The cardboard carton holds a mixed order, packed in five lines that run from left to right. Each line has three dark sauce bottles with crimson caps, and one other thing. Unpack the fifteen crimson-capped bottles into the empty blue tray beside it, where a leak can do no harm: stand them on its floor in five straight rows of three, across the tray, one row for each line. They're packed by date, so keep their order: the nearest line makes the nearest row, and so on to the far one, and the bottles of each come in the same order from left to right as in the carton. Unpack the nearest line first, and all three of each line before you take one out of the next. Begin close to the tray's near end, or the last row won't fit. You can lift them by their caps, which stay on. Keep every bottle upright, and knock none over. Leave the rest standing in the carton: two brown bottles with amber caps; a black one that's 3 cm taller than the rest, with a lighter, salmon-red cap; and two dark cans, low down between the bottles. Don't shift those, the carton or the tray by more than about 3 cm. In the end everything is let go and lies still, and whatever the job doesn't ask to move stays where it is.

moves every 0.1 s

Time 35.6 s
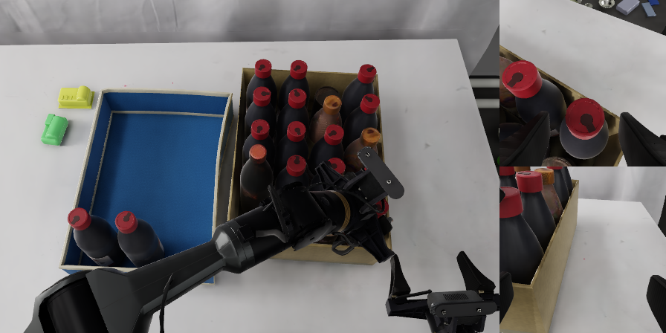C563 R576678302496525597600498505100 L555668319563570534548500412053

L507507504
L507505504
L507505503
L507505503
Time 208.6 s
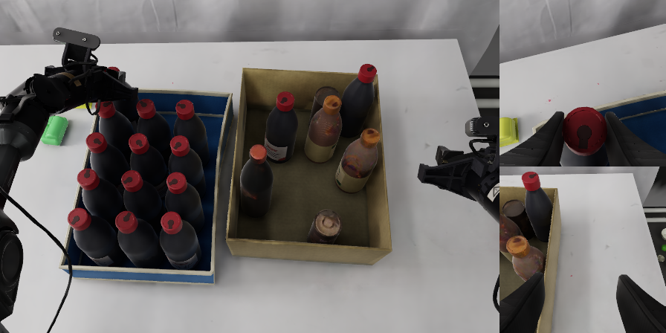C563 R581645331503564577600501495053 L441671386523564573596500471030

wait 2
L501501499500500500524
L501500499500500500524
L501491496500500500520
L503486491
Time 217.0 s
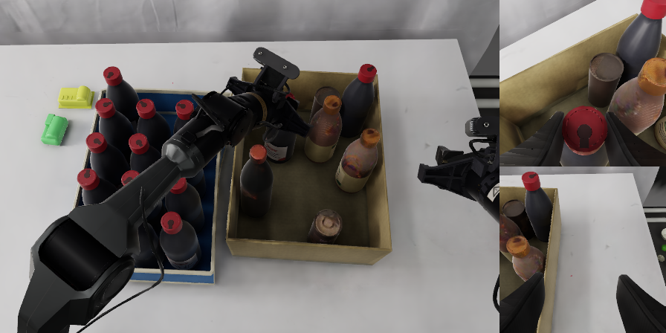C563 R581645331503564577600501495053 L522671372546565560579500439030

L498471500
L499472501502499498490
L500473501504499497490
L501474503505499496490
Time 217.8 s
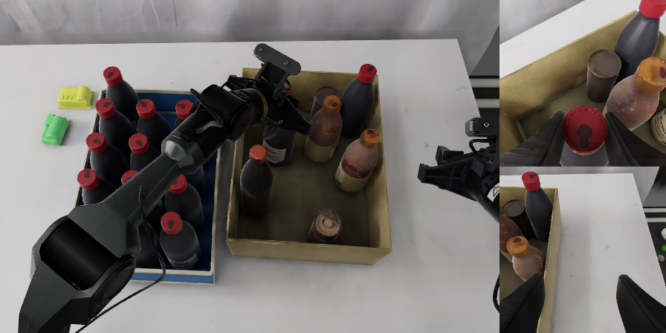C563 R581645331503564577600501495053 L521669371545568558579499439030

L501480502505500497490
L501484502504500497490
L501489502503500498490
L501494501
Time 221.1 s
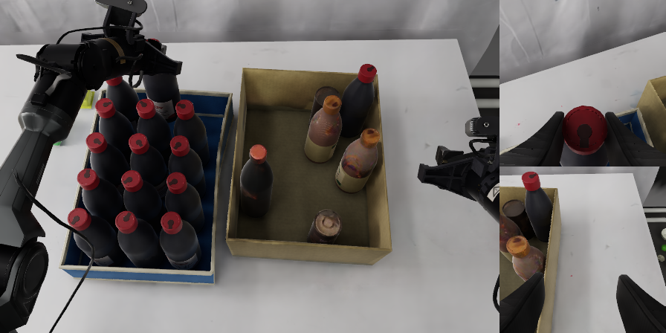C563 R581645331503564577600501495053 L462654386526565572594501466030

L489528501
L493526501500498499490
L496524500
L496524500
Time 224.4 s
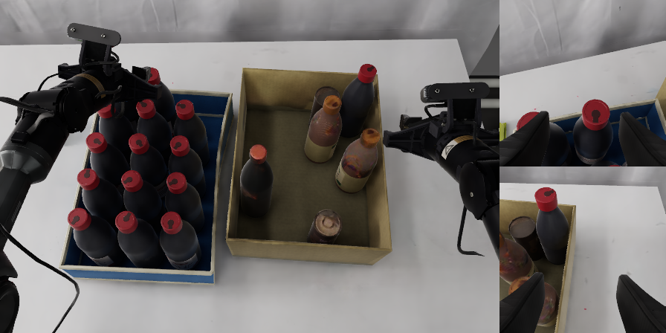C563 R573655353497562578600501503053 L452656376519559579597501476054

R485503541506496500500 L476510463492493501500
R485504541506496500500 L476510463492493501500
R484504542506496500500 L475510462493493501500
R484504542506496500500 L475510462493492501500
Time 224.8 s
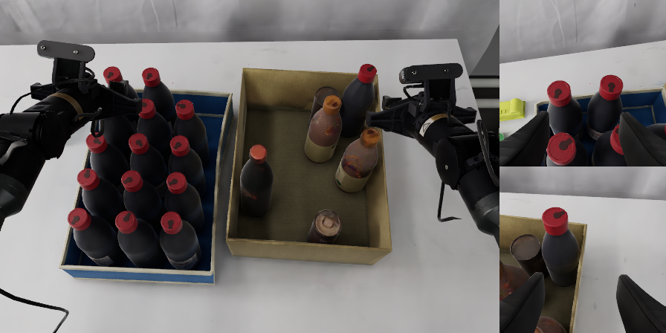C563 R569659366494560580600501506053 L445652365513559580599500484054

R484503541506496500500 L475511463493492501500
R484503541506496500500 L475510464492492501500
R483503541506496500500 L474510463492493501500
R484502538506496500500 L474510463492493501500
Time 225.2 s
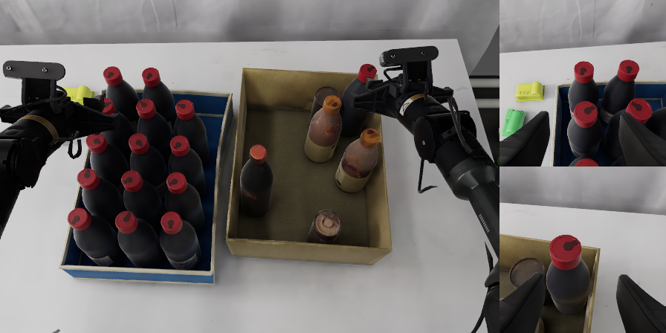C563 R564664379492557582600500510053 L437649355506559581600500493054

R484501536506496500500 L475511463492492501500
R489497524505497500500 L475511463492492501500
R492494513504499501500 L474511463492492501500
R495491505503499501500 L474511464492492500500
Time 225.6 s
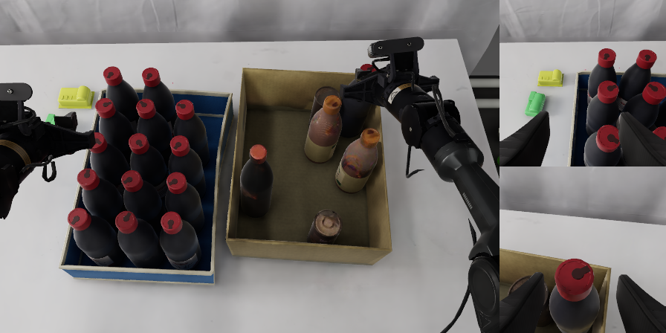C563 R561666385490555583599500512053 L429646344499559581600500501054

R496490503 L475511465492492500500
R497491503 L483514474492495500500
R497492502 L486514476492496500500
R497493502 L487515478492496500500
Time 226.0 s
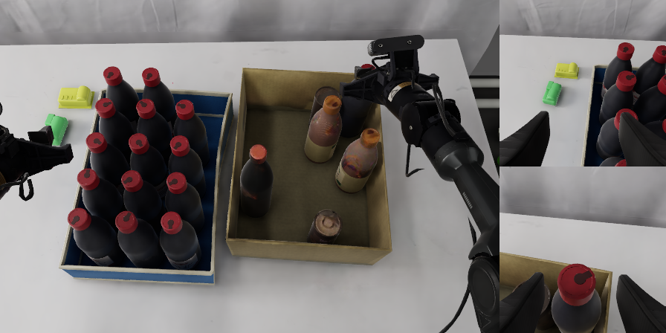C563 R561665386489554583599501512053 L423643336493559580600500508054

R498495501 L488515478492496500500
R498496501 L490516482492497499500
R500498500 L492516484492498499500
L494517486492498499500
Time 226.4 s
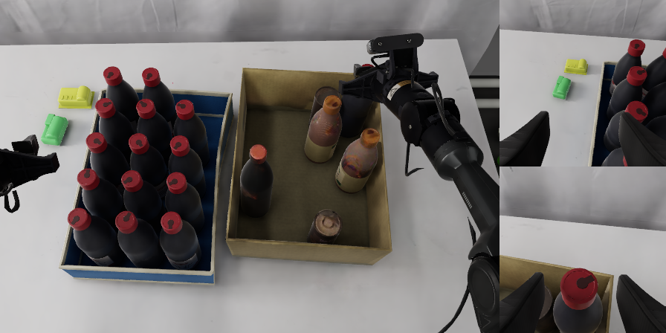C563 R560664386489553584599501513053 L419642331490559580599500512054

L495517487492499499500
L495517488492499499500
L496517488492499499500
L496517488493499499500
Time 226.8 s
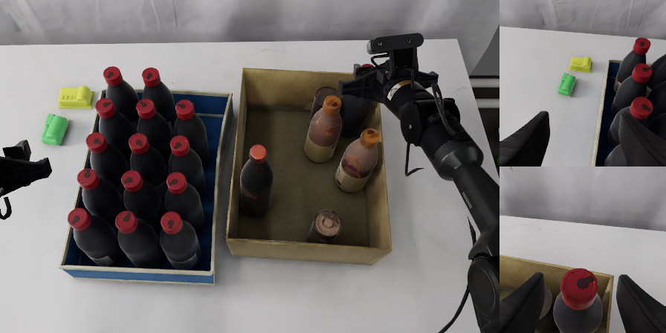C563 R560664386489553584599501513053 L418641328489559580599500514054

L497517489493499499500
L498517492492499499500
L500518494492500499500
L501518495493500499500
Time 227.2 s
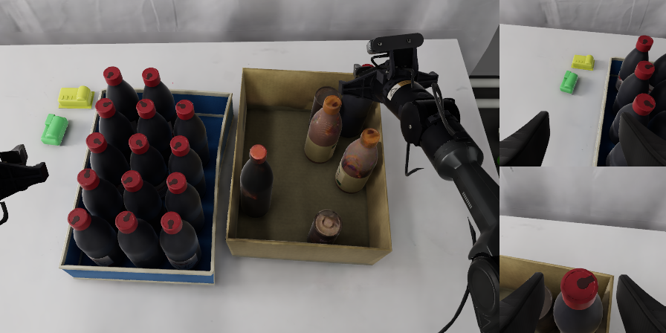C563 R560664386489553584599501513053 L417641327488560579599500515054

L500517496493500499500
L500517496493500499500
L500517496493500499500
L500515497494500500500
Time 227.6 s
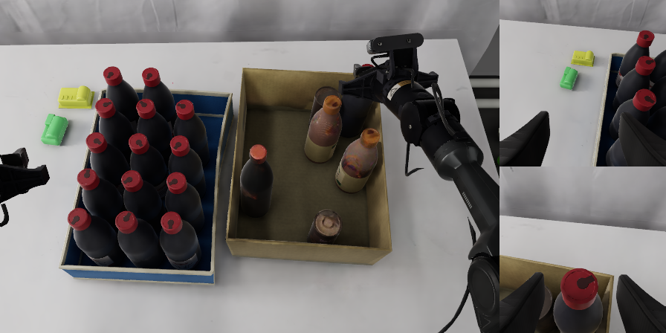C563 R560664386489553584599501513053 L417643326488562578599500515054

L500511499495500500500
L500507500
L499504501
L500502501
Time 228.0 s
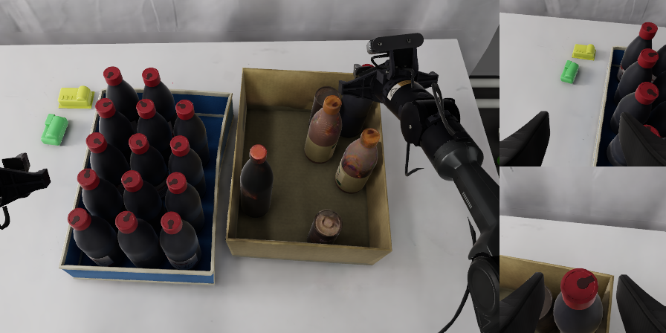C563 R560664386489553584599501513053 L417644325488564576599500515054

hold
hold
hold
hold
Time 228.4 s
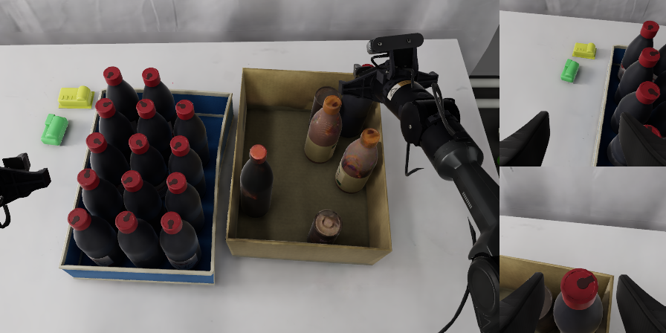C563 R560664386489553584599501513053 L417645325488565575599500516054

hold
hold
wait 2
R499505503
R499509505
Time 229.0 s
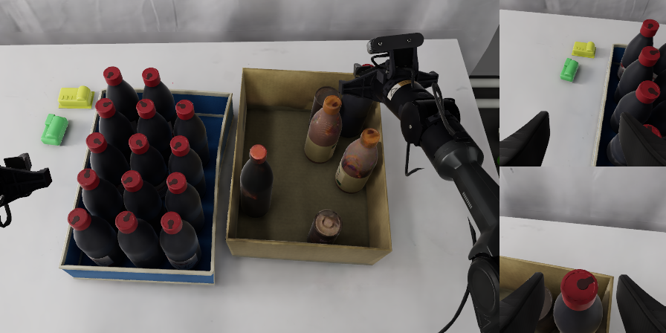C563 R560664386489553584599501513053 L417645326488565575599500515054

R499512506
R499516507
R498518506
R498518506
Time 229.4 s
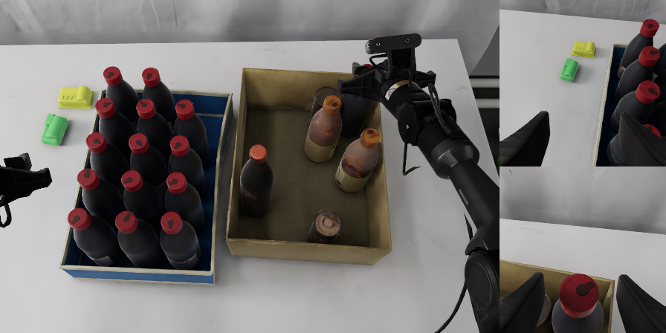C563 R560666388489552585599501513053 L417645326488565575599500515054

R498517506
R498517506
R499514504
R499511503
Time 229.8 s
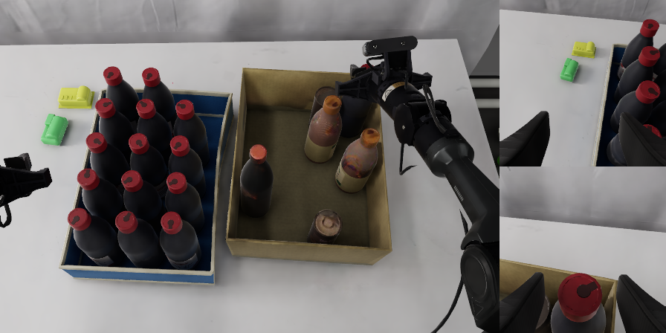C563 R560668389489552585599501513053 L417645326488565575599500515054

R499509502
R499508501
R499508501
R499509501
R499507501
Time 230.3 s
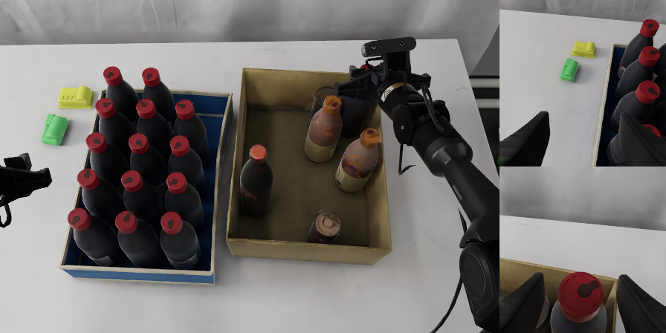C563 R560669389489553584599501513053 L417645326488565575599500515054

R500504501
hold
hold
hold
hold
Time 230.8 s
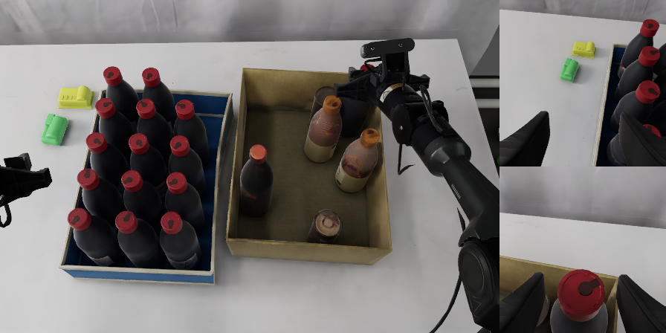C563 R560670390489553584599501513053 L417645326488565575599500515054

R500500500500500500460
R500500500500500500460
R500500500500500500461
R500499500500500500469
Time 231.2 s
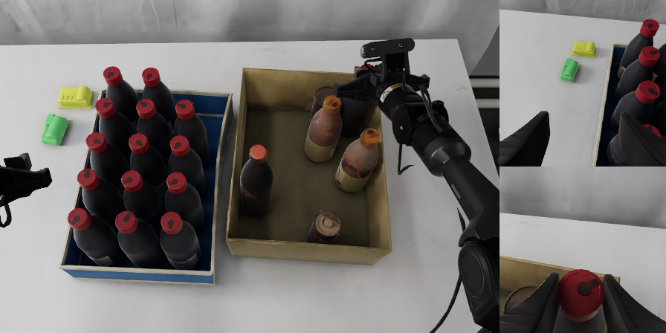C563 R560670390489553584599501513031 L417645326488565575599500515054

R500500500500500500470
R500500500500500500470
R500491500
R500484501502500500490
R500477500
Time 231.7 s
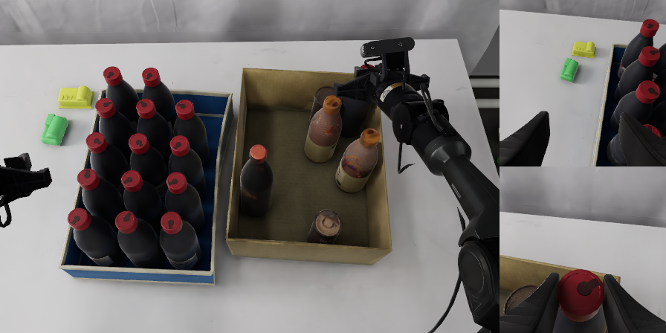C563 R560670389489554583599501513031 L417645326488565575599500515054

R500470500
R500470501503499500490
R500472501504499500490
R500472502506499500490
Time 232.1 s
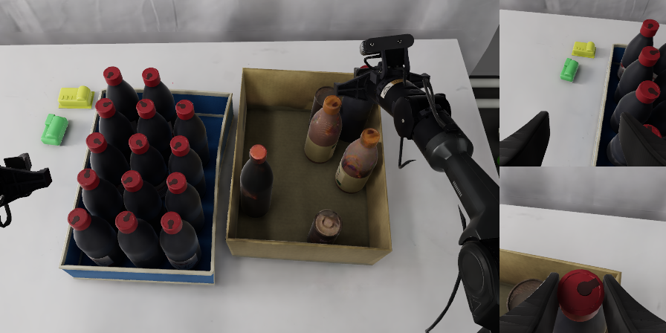C563 R559670389488558581599501514031 L417645326488565575599500515054

R500472503507500500490
R500472503508500500490
R500472503508501501490
R500474503507500500490
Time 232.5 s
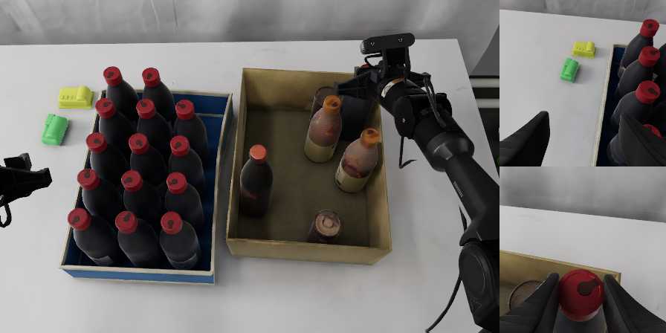C563 R559668389488557581599501514031 L417645326488565575599500515054

R500477503506500500490
R500484503505500500490
R500492502
hold
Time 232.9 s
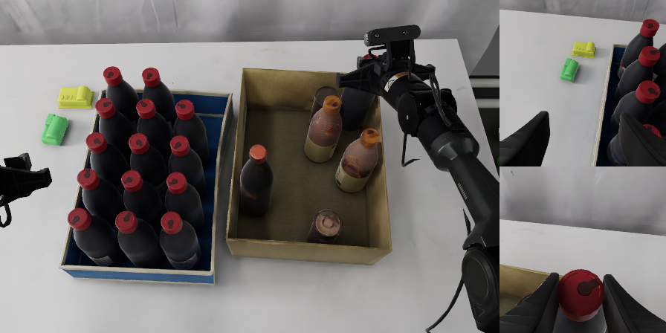C563 R559663389488553584599501513031 L417645326488565575599500515054

hold
hold
hold
hold
hold
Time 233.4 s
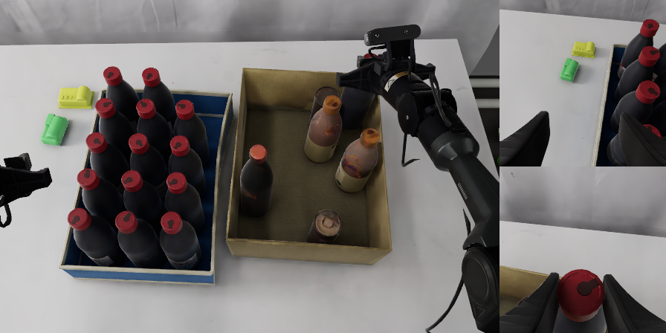C563 R559663390488553584599501513031 L417645326488565575599500515054

hold
R500488499500498500490
R500474499500497500490
R500456497499494500490
R501443495498492500490
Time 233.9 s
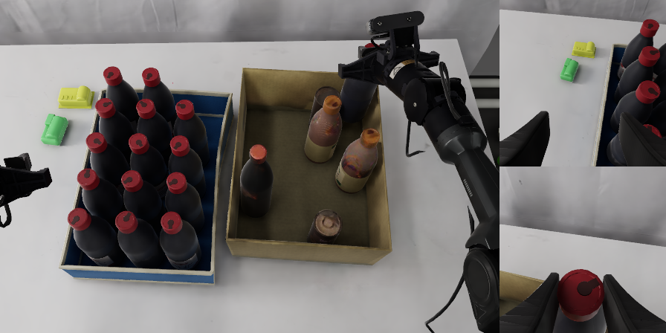C563 R559655390485553584598500518031 L417645326488565575599500515054

R498442494498491500490
R493448493497490500490
R482461494497490500490
R474473496497490501490
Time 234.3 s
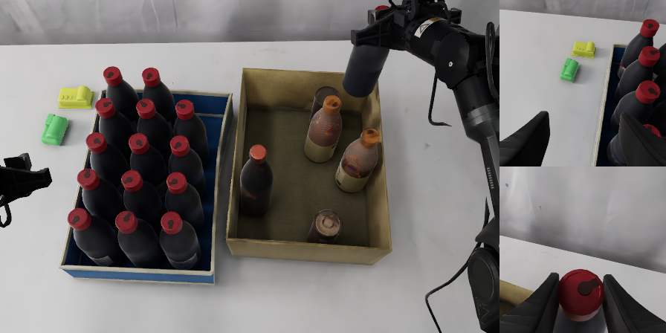C563 R557634390477550583596498527031 L417645326488565575599500515054

R466487500497491501490
R459496503496491501490
R454502502496490502490
R454504501496491501490
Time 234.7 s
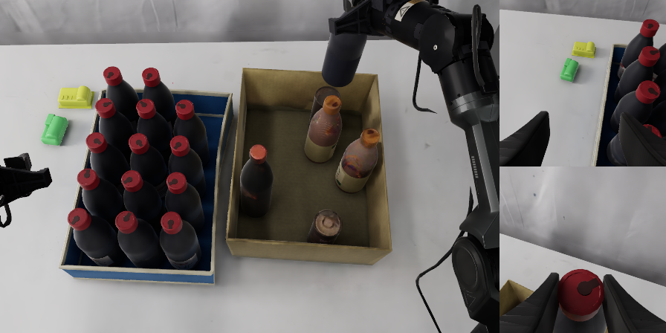C563 R544629391469550581593498537031 L417645326488565575599500515054

R456505498496491501490
R456506496496492501490
R456507494496492500490
R457507493496492500490
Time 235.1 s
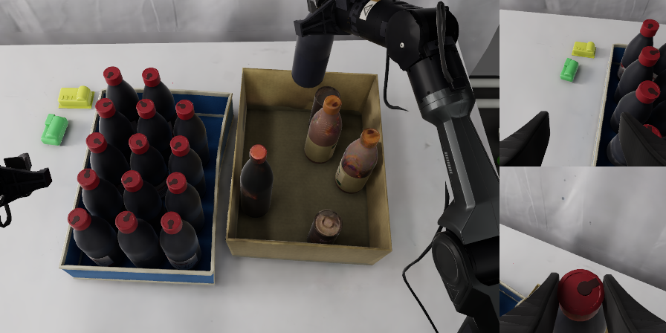C563 R530628389462550578589499545031 L417645326488565575599500515054

R457508493496491500490
R457508493496491500490
R457508492497491500490
R457508492497491500490
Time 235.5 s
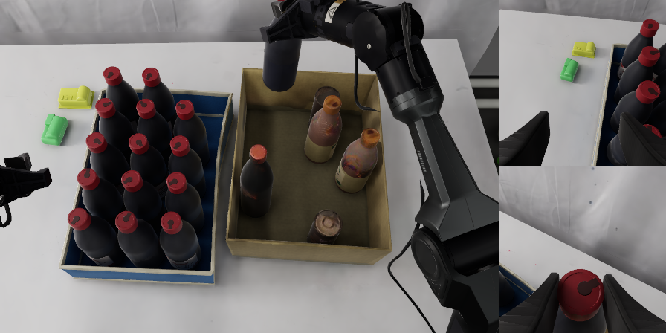C563 R516628387454550573585499553031 L417645326488565575599500515054

R457508492497491500490
R457508492498491500490
R457510493498491501490
R457511494498491501490
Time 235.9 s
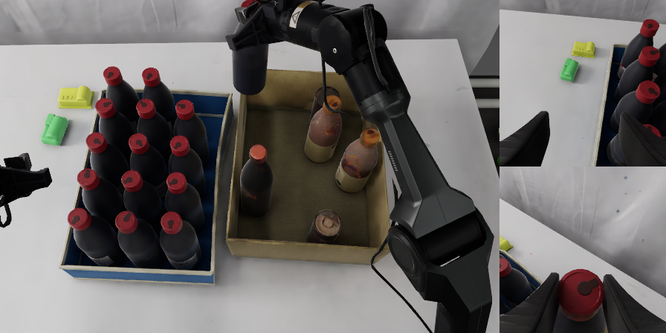C563 R502629385447549569579498561031 L417645326488565575599500515054

R457516495498490501490
R458519496498490501490
R461525497499489501490
R463529499499489501490
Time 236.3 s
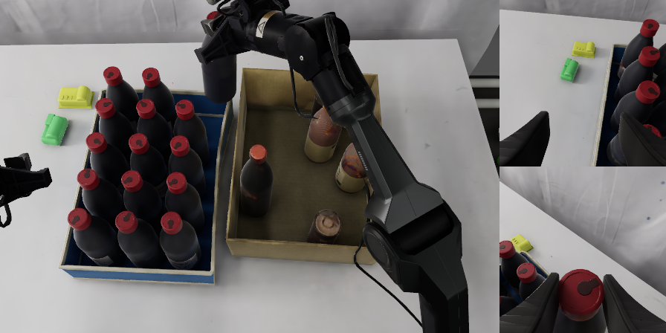C563 R489634384440549563572499569031 L417645326488565575599500515054

R467532501499488501490
R469535501499488501490
R473539501499487500490
R476540500498486500490
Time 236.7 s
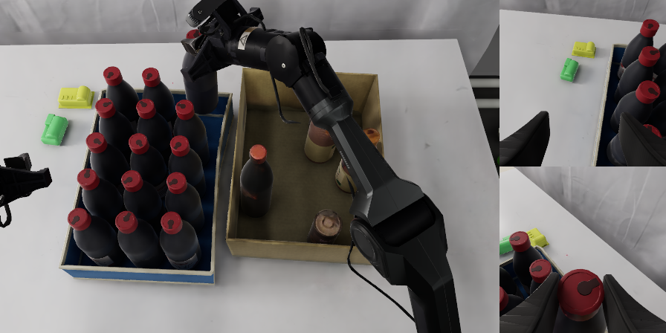C563 R480645384433549555563498578031 L417645326488565575599500515054

R482542501497486499490
R487543501496486498490
R494530501497490499490
R497525500497492499490
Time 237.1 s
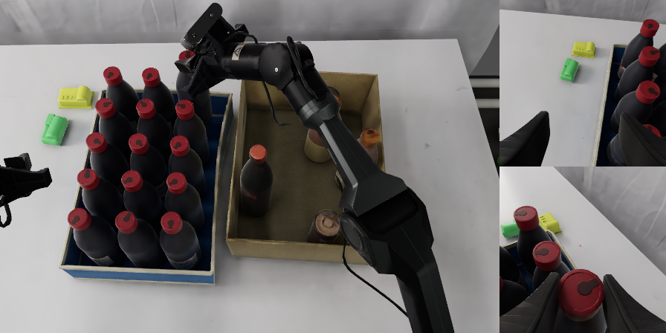C563 R476658385428551546553498585031 L417645326488565575599500515054

R498521498497493500490
R497520497497494500490
R497519496496494500490
R498519496496496500490
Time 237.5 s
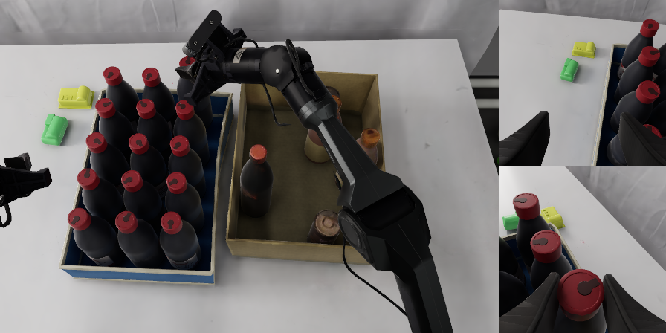C563 R475663385426552543549497587031 L417645326488565575599500515054

R499518496496497500490
R499516496496498501490
R499512497497499502490
R499509497498499502490
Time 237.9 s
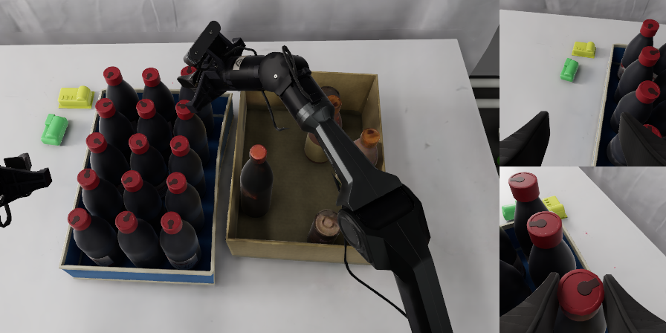C563 R475669385427554541548498588031 L417645326488565575599500515054

R500506497498499502490
R500503496498499502490
R499501495498498502490
R499501495497498502490
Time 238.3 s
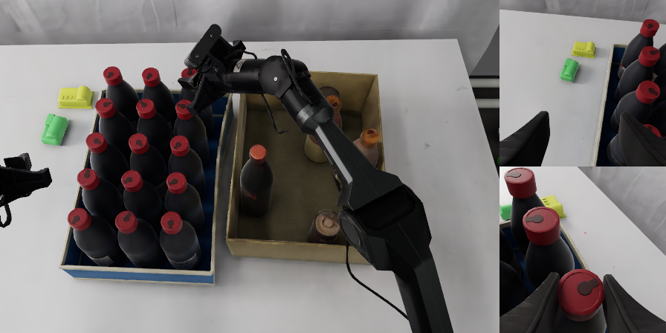C563 R475670386426553542548497588031 L417645326488565575599500515054

R500501495497498502490
R500501495497498502490
R500502495497499502490
R500501495497499501490
